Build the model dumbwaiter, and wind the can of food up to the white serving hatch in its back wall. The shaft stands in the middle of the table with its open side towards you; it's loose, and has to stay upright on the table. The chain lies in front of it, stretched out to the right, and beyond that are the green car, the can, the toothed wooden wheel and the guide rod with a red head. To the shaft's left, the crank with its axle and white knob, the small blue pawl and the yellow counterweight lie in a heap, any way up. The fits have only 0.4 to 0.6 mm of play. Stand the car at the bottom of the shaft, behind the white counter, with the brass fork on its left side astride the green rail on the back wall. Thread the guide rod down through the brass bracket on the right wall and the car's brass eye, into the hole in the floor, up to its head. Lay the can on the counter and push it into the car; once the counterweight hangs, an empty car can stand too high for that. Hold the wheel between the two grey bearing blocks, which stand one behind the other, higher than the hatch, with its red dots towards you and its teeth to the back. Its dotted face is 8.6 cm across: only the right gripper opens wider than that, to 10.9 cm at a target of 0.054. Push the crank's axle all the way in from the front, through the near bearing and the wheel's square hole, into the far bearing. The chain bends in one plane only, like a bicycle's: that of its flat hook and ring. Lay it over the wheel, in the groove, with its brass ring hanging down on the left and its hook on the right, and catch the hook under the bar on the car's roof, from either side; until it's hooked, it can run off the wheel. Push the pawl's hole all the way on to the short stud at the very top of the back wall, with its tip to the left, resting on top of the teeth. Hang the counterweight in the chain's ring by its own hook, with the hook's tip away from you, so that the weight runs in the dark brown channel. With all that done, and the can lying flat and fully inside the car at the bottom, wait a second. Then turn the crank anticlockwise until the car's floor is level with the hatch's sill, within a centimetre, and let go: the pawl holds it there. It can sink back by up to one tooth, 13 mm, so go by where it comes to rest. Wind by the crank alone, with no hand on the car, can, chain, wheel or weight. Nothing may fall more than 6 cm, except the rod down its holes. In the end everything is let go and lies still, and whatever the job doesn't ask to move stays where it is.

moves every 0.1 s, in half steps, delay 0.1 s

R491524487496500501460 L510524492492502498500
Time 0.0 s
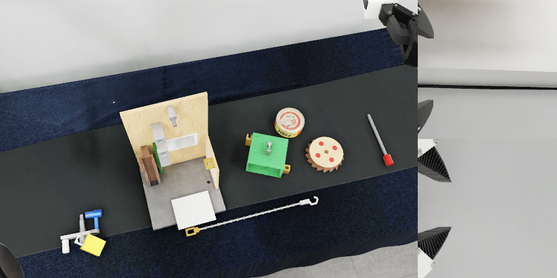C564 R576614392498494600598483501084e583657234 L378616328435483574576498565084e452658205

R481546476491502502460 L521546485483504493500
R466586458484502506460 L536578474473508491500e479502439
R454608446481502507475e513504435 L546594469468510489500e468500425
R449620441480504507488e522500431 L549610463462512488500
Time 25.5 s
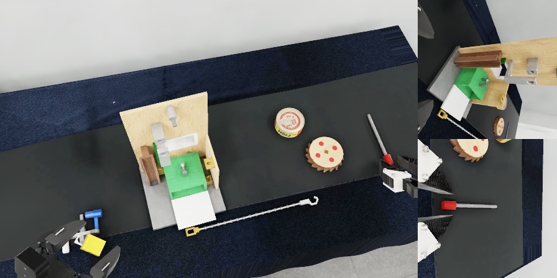C564 R614751353487573567598500519041e626628240 L446722300551542575583500444084e421647182

R498506508
hold
R501502498
R501502496
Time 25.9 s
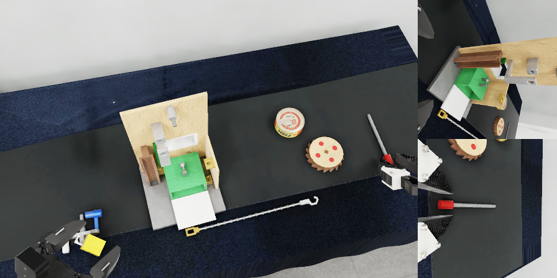C564 R613751355487573567598500519041e625629241 L446722300551542575583500444084e421647182

R501502496
hold
R501502498498500499460
R501502498498500499460
R503504497498502499467
R503504495499502498484
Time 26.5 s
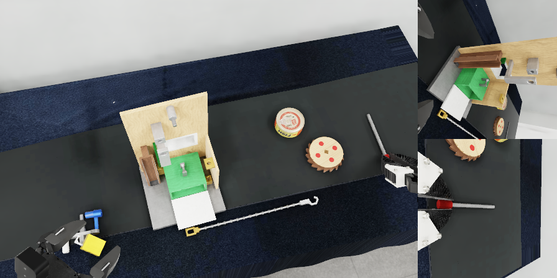C564 R613751355487573567598500519017e625629241 L446722300551542575583500444084e421647182

R502504494501500498483
R502504494500500500484
R502504494
R501504496
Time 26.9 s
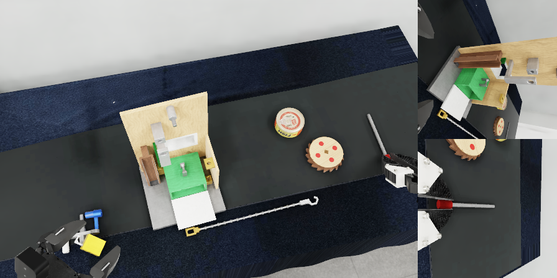C564 R613751355487572568598500519017e626629241 L446722300551542575583500444084e421647182

R501504496
R501504496
R501504496
R501504498
R501504498
R501504496
R501504496
R501504498
R501504498
R501504496
R501504496
R501486498
R501470498
R485438500502488492490
R468408510506478485490
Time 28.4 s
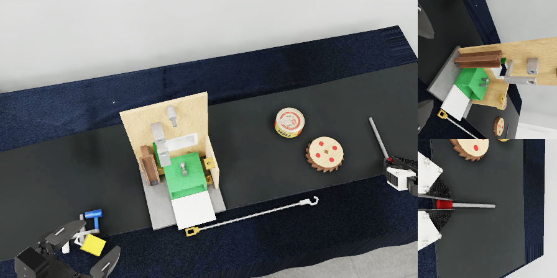C564 R614749352488574566598498520017e628625240 L446722300551542575583500444084e421647182

R437400512513456468490
R410410505517436453490
R392424494516430448490
R393424498516430448490
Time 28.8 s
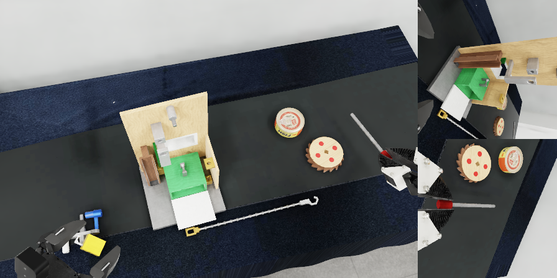C564 R600734349487574565576466555017e635610242 L446722300551542575583500444084e421647182

R393416507519430451490
R393416507521430452490
R390420500519430451490
R389420497519432451490
